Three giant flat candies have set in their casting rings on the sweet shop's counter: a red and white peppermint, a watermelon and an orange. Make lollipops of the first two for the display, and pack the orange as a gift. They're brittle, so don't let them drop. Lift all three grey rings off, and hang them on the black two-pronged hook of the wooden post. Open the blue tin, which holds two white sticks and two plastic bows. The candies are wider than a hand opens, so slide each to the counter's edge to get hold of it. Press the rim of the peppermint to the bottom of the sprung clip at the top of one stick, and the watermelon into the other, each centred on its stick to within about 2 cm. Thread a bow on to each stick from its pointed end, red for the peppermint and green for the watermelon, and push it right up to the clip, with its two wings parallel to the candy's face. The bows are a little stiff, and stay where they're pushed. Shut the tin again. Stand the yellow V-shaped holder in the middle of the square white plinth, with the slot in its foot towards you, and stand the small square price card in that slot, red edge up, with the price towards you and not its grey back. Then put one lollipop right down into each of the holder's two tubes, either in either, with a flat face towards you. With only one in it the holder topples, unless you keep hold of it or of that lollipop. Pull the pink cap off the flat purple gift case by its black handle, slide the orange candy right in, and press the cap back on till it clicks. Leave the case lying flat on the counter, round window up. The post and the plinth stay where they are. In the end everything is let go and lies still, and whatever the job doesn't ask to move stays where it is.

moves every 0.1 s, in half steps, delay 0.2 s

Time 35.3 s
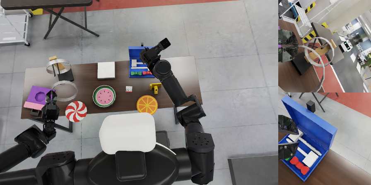C573 R500789390487592536559536428019e551740292 L371775335478532592588547504003e358690225

R501526492480532514500e495488513 L492490518532500511498
R501524492480530514500e500484517 L492492523532500511498
R508524496480530510500 L487494525533498514498
R503524492479532512500 L488502540525500509498
R497524490479532512500 L482510551515500505498e527562520
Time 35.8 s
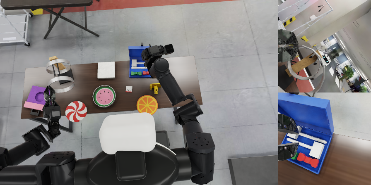C573 R500796388482596523531527409022e548739294 L369769340475498597583552522003e361706232

R499520491482526509500e496482518 L480508559507500505498e524548517
R498512493487518506500e506480519 L478510556
R508504503496508499500 L483504536
R502506501496508501500 L489500532
R499510496492512504500 L488504534
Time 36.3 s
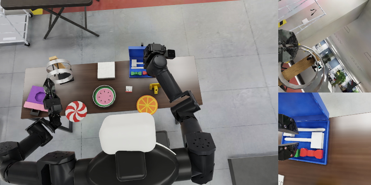C573 R501802385478597511506513401022e544735297 L365772352476486596580553528003e367720238

R495506496492510504500e508484513 L491500526
Re516484514 L492502523
R506496506 L494506523
L493504521
L492502516
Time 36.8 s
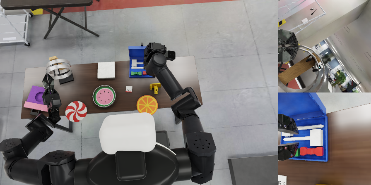C573 R501803385477597508499508400022e545732300 L362773360476485596580553528003e370723242

Re520490509 L497502509
Re524486510 L500504506
R507498505 L498508506
L497512508
R497502497 L497512509
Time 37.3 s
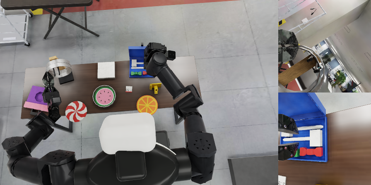C573 R502803385478597508499508400022e547731301 L361774363476485596580553528003e372726244

R499502496e522486510 L498506506
Re522486510
R507498505
hold
R499502497
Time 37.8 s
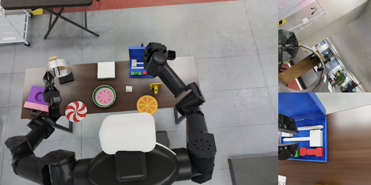C573 R501803385478597508499508400022e549729302 L361776364476485596580553528003e374728246

hold
hold
hold
hold
hold
